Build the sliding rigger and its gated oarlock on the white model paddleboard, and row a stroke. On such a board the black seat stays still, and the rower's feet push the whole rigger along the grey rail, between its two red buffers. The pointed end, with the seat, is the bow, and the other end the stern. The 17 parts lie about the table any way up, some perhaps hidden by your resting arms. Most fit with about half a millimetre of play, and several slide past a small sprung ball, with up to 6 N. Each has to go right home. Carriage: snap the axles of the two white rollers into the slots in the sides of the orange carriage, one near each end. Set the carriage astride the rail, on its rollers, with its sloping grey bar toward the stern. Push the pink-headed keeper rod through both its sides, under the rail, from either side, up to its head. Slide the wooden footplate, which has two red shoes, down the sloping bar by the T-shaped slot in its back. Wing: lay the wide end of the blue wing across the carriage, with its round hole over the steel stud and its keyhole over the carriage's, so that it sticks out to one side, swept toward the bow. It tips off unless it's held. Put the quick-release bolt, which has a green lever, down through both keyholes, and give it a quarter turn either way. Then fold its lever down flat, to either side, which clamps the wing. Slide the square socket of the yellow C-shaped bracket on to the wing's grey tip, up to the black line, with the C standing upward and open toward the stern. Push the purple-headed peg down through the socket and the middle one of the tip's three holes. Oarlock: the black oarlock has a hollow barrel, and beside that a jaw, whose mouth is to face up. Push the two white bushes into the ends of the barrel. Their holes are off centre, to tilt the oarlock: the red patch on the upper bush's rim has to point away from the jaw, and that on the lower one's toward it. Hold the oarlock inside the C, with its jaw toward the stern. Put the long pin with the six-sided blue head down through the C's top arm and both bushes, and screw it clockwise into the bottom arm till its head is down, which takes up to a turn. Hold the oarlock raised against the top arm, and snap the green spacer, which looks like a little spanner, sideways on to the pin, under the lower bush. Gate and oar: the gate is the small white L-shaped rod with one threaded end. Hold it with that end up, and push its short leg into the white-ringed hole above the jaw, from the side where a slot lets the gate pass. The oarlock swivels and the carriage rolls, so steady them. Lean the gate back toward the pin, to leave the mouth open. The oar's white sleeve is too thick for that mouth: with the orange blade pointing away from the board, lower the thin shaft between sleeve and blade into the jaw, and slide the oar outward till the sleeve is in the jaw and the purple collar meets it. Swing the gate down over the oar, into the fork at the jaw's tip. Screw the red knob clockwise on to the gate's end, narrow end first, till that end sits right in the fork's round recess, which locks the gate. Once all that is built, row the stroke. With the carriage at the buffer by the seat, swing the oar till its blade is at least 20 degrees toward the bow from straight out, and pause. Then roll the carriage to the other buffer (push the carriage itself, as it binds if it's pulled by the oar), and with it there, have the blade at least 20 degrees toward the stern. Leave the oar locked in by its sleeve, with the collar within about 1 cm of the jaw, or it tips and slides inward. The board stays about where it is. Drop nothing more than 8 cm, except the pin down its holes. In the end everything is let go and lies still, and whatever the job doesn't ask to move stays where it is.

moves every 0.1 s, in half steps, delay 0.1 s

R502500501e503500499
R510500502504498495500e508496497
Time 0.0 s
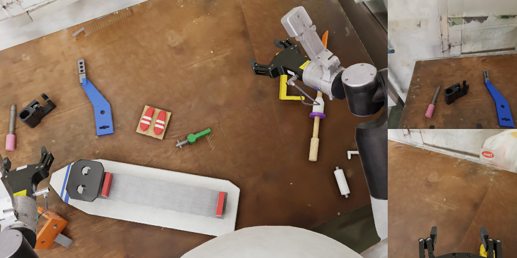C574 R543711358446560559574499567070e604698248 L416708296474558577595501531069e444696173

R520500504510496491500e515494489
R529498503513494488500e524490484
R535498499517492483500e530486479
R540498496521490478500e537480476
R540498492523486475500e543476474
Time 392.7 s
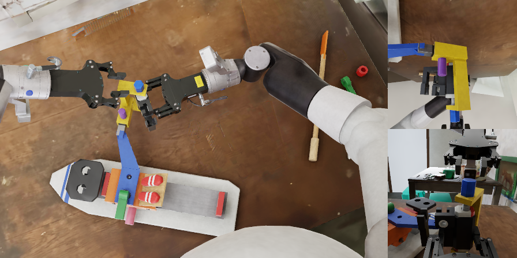C574 R475710326407495464464494593047e583677298 L470686327584551519479499598030e418626241

L497496501
R499498502500500500491 L497496501
R499498502500500500489 L499496502
R499498502500500500493
hold
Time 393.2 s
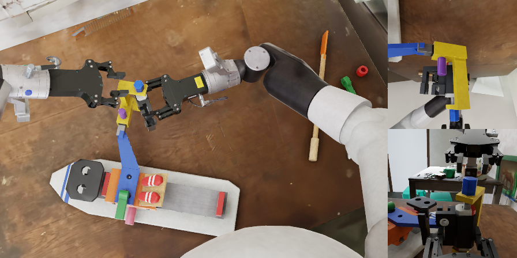C574 R475711326407496464464495593048e583677298 L470685327584551519479499598030e418626241

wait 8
R500502500
R504502501
R507500505
R510500506
R513500510
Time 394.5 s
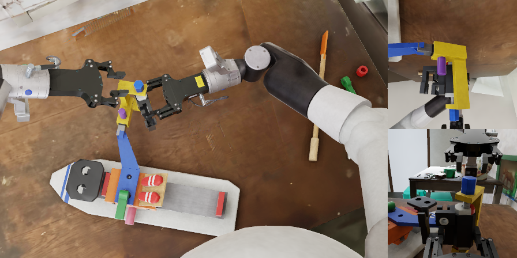C574 R476711326407496463464495593048e583677298 L470685327584551519479499598030e418626241

R517500511
R520500510
R522502511
R522502509
R519502507e509490506
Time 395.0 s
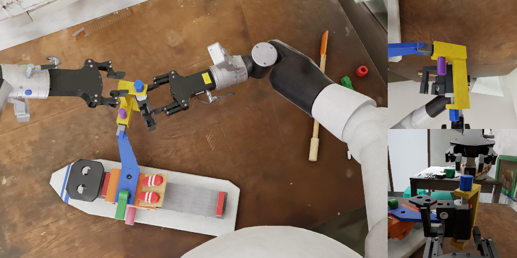C574 R480711329407496463464495593048e584676298 L470685327584551519479499598030e418626241

R515502506e506488507
R513504505
R512502507
R514500508
R514500508
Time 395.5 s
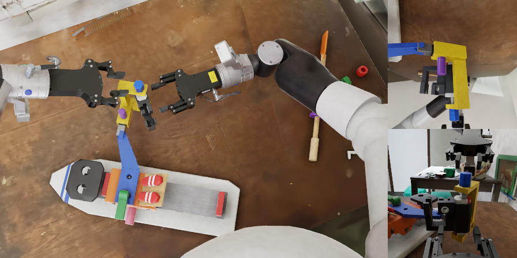C574 R483711330407496463464495593048e585675299 L470685327584551519479499598030e418626241

R510500506
R505500504
hold
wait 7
R500500500497502501500e503504497
R503496503492508503500e513510488
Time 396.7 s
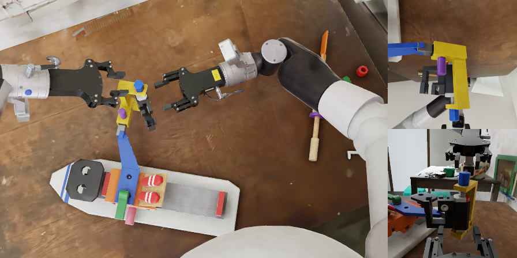C574 R484711331407495464465495593048e587676298 L470685327584551519479499598030e418626241

R507492509483516506500e528518479
R516492515473524509500e539526466
R527492524468530511500e550530455
R543494532464534509500e560528446
R559494541464536505500e569524439
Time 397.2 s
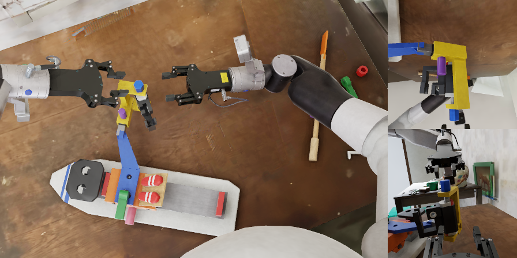C574 R489708338402482490487516598048e597680289 L470685327584551519479499598030e418626241

R573494544464538503500e574516432
R585494546468538500500e575506431
R593494541470534495500e575496431
R595490537475532492500e573486434
R590488527478528489500e567478438
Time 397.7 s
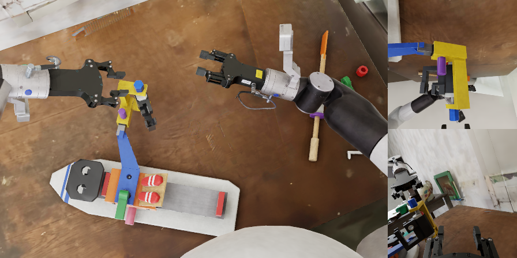C574 R511705351405486528520543588048e615681273 L470685327584551519479499598030e418626241

R580488516482524486500e561472444
R568486507487518484500e555466453
R554488500489512485500e544466464
R539488498493510486500e535470471
R526492495495506490500e525476480
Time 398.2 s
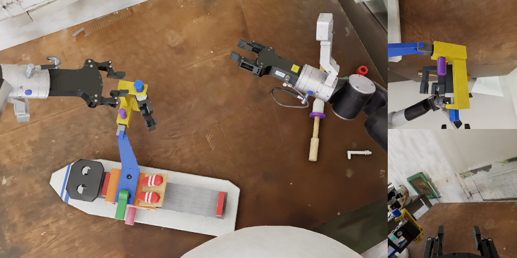C574 R527701355410501544539549578048e627675263 L470685327584551519479499598030e418626241

R513494494497502492500e513486488
R504498495e507494494
R499498497
hold
hold
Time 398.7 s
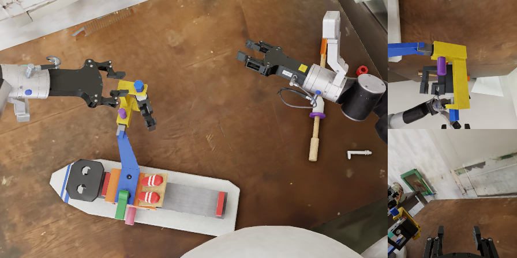C574 R529700354411506545542548576048e631672260 L470685327584551519479499598030e418626241

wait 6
R507508498499502497500e502500494
R528532500492506488500e510494487
R560562500482510474500e518482475
R591584497477514461500e526470467
R620596489472516450500e532460463
R644602477472516441500e533450461
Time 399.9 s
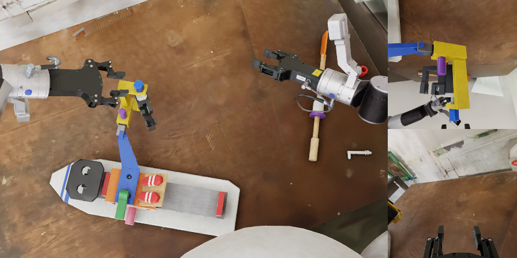C574 R547717354422538550563545563048e635666255 L470685327584551519479499598030e418626241

R665592468472516435500e532442463
R675578459471514433500e530438469
R673556454474512434500e525438475
R660534455479510438500e520442482
R636516459482506448500e515450489
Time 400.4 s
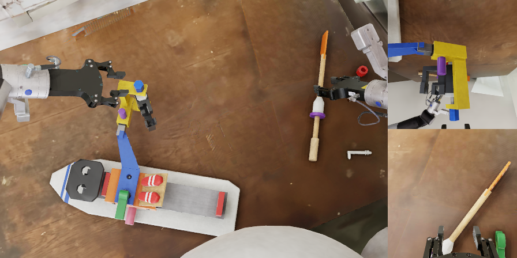C574 R591734345467584543588511546048e641654248 L470685327584551519479499598030e418626241

R602504469488504461500e509460493
R561500481492502476500e506476496
R523500490497500490500e503490499
R505500498
hold
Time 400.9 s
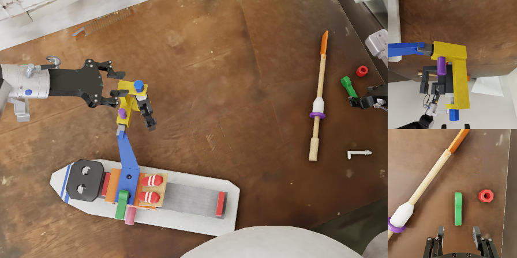C574 R605735341484591538589497545048e643647246 L470685327584551519479499598030e418626241

hold
hold
R500510504500500500478
R499518508500500500478
R497524512499500502486
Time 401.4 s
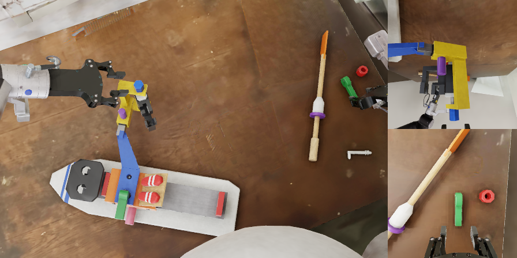C574 R605737341484591538589497545029e643647248 L470685327584551519479499598030e418626241

R497524512
R499516508
R499514508
R499514508
R499512508
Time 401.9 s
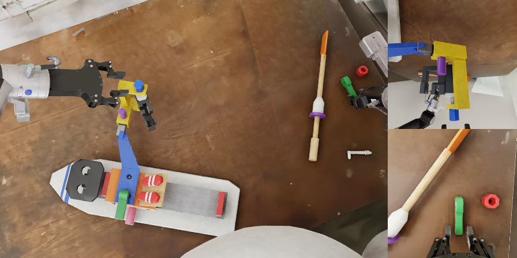C574 R604741343483591538589497545027e643647252 L470685327584551519479499598030e418626241

R500508506
R500508506
R500510506
R500508506
R500504504502500501487
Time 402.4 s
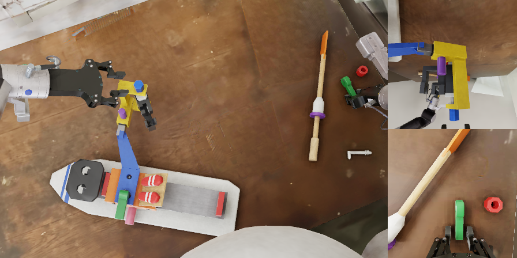C574 R604744344483591538589497545027e642647254 L470685327584551519479499598030e418626241

R500504504502500501487
R502504501500500500478
R502502501500500500484
R501500503500500500489
R501500503500500500489
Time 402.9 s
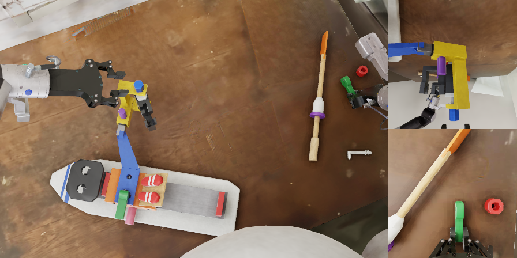C574 R604744345483591539589497545011e642647254 L470685327584551519479499598030e417624239

R499500502500500500489
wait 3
R502486501 L501496498497490501508
R502472501 L503490497494478504508
R494460493500500504490 L504484491493470506505
R490454487500500506490 L507480488491468505500
R479456472503500514490 L508478486491470505500
R467458459505500521490 L506480490491470505500
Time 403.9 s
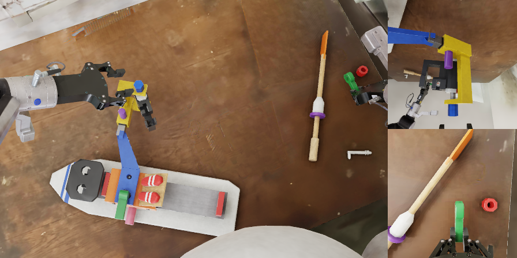C574 R601734343478589540589501546011e643647247 L471682327574556537453503588037e412617231

R477472461503502519490 L506484491495478502500
R475474460503502519490 L506488491495482502500
R465470452504502523490 L505488493494476504500
R465470452504502523490 L506484491494478504500
R461474452503502525490 L508482490494478504500
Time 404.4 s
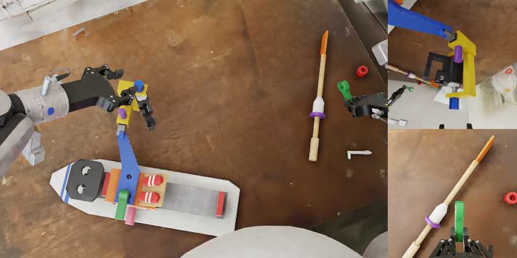C574 R592726332462582544588517545011e642650232 L472679326562561549434506575037e409610223

R453476451500502526490 L507484492494474504500
R460482459500502522490e481520450 L510484491495478502500
R451498472495502519490e486530475 L507486492495480502500
R435510479489502522490 L507486494494476504500
R434510482490500520490 L507486492494478504500
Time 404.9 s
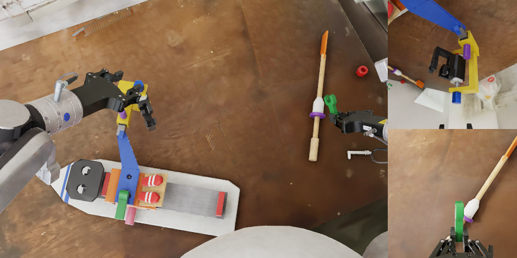C574 R579724323447574542583536542011e639654223 L473676325547567558418508557037e409606220

R437514486487500516490 L509494493494480504500
R432518488484500518490 L509502493494478504500
R431520490486500518490 L512504492494478504500
R459512495494500510490 L509502493497490503500
R458512496492500510490 L509508495497490503500
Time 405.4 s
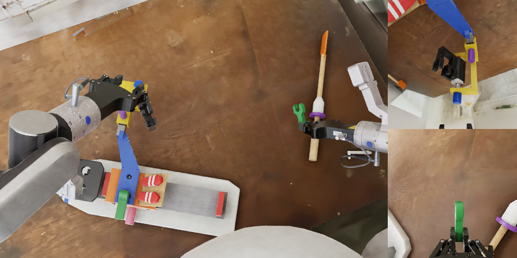C574 R564728319437569534577552537011e638661228 L475676323534571562409507541037e411604221

R443518492487502516490 L504518495495480502500
R431520490486502518490 L512522492495478502500
R459512495492500510490 L511516494497488503500
R458510496492500510490 L511518494495488502500
R444518491487502516490 L507522494495478502500
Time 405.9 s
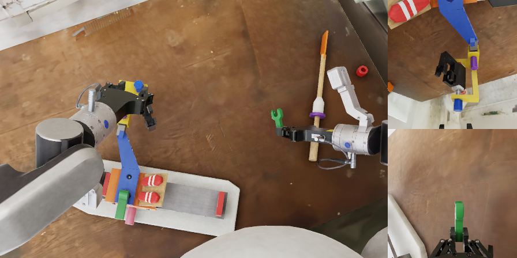C574 R552732317430565528571563531011e636667232 L475679322522574564404506526037e413603224

R432520488486500518490 L512526492494478504500
R458512496491500512490 L511518494495490502500
R458510498491502512490 L511518494496488500500
R441516492487502516490 L507524494493478502500
R429518489486500518490 L514528493492478503500
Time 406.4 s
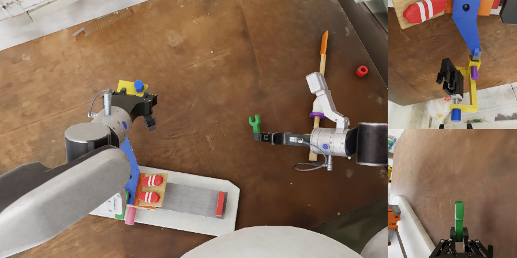C574 R536737314421558521561576521011e631675236 L476685321506578563400504505037e417603231

R458508496494500510490 L510516497497488501500
R458496496495502513490 L509518495497488501500
R441492492490502520490 L505524493494478504500
R431490490489502522490 L513526494492478503500
R432482493494502521490 L512524496493478502500
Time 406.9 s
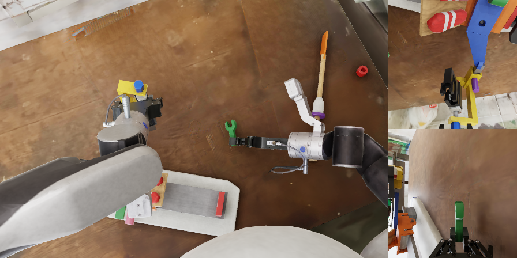C574 R522736312414547518550586514011e624683238 L478690320493580559401500487037e424604239

R432474493493502523490 L509526493492478503500
R431468490493502523490 L511528494494478504500e544498535
R459480495497500514490 L510518497497488501500e532490521
R459480495497500514490 L503510499497490503500
R443476492495502519490 L500510500497484503500
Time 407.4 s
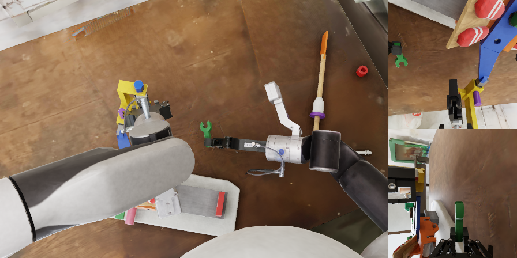C574 R509731310408535517537592510011e618690238 L479695319482583553404497472037e432604246

R431468490495502524490 L507516498497484503500
R458480496496500516490 L506514496497492501500
R458480496496500516490 L505506498e516486502
R443474492495502519490 Le513480499
R432470488495502524490 L497498503
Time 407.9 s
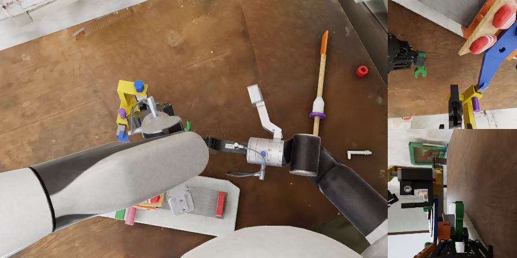C574 R494725307403519517520598505011e609695238 L480697318477583550407495465037e436604249

R459480495497502514490
R461482495495500513490
R450476495495500517490
R448476495495502517490
R460480497497502514490 Le509488499
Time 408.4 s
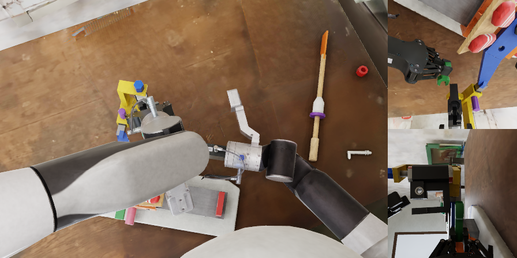C574 R483720306402506517507600502011e601699237 L480697318477583550407495465037e437602248

R477490498499500508490 Le509488499
R483492504500500506490
R481490510500500506490
R479490509500500506490
R484490507498500506490
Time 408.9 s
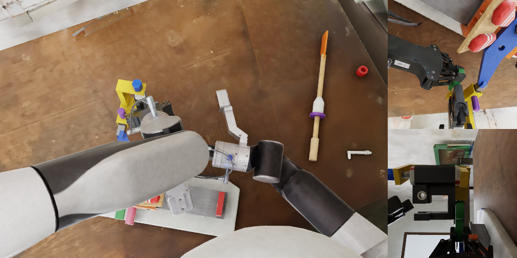C574 R477717306401500517500600500011e596702238 L479697318477583550407495465037e438601248

R487490506
R493494508
R496496511
R497496514
R499496514
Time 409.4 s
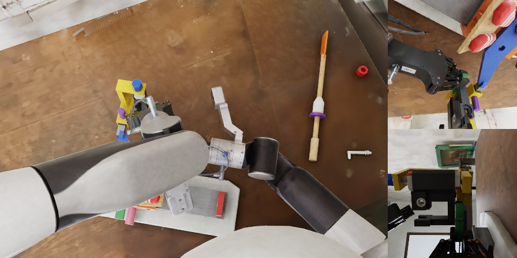C574 R475717308401499517499600499011e594702240 L479697318477583550407495465037e438601248

R499496508
R500496504
R499496502
R499496502
R499496502
R499496502
R499496502
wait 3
L496498500499510497500
L491498501497520497500
L480496501495526496500
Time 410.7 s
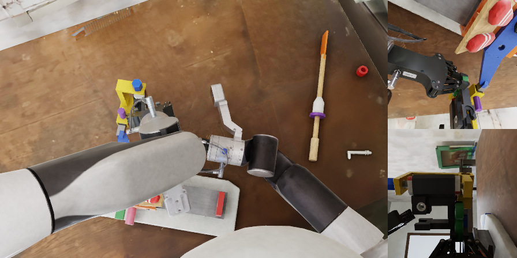C574 R475716309401499517498600499011e593703241 L480697318481584551405496470037e436601247

L480496503495532496500
L476500506497526497500
L481506505497520497500
L487516510498512499500
L489522517
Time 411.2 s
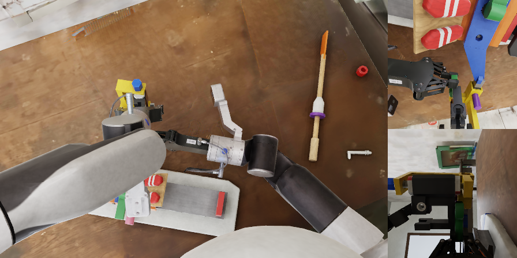C574 R475716309401498517498600499011e593703241 L476698320496586551400499494037e429600241

L497530514
L500528511
L500518506
L498514506
L499514508
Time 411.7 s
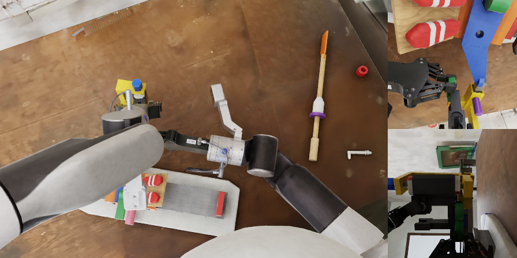C574 R475716309401498517498600499011e593703241 L475702323496586551400498495037e429603244

L500512506
L499506502498500499495
L497504501498500499495
L498504499500500500495
L500504500500500500495
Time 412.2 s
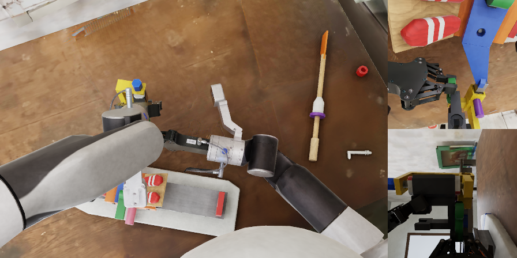C574 R475716309401498517498600499011e593703241 L475704324496586551400499495033e430604244

L501504498500500500495
L499502497500500500495
L499502497498500499495
L498502499498500499495
L497502501500500500495
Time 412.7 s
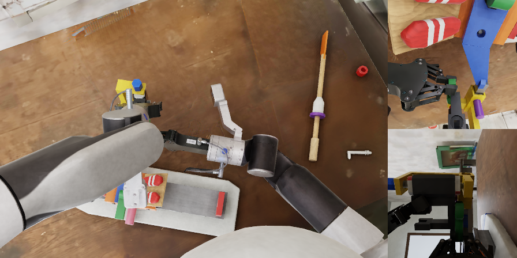C574 R475716309401498517498600499011e593703241 L475704323496586550400499495025e430604244

L499502502500500500495
L500502500500500500495
L500502500500500500495
L499498502500500500508
L499494502
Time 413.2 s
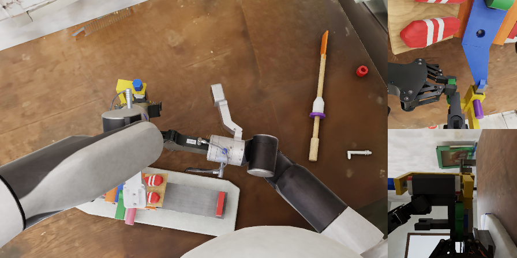C574 R475716309401498517498600499011e593703241 L475704323496586550400499495024e430604244

L499492502
L499490502
L499488502
L499488502
L499492502
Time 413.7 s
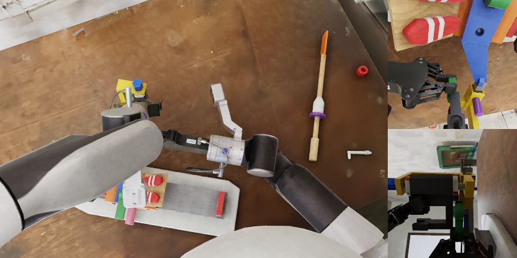C574 R475716309401498517498600499011e593703241 L475703323496586550400499495024e430603244

L499494502
L497496501
L497496501
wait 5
R510502502499486502490
R521502502501470503490
R525498512504466501490
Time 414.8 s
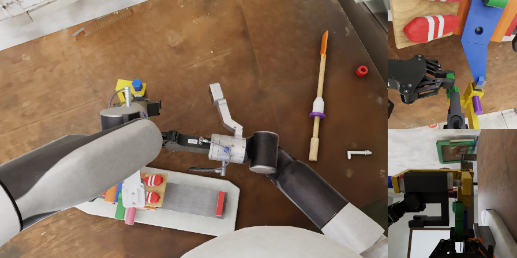C574 R477716309400497506497600498011e594702246 L475702323496586550400499495024e429603244

R522496515502466501490
R512496513502482501490
R509496514501484498490e516478564
R511498504499476497490e517470576
R516498515504478495490
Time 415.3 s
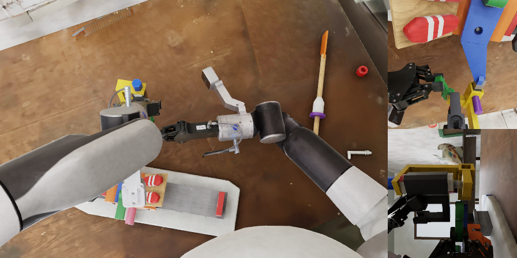C574 R480716310401496485497600497011e596698262 L475702323496586550400499495024e429603244

R507496509503488499490
R505496509500488500490
R509498506499482497490e504466562
R510494513501482498490e504458572
R512498513503484497490
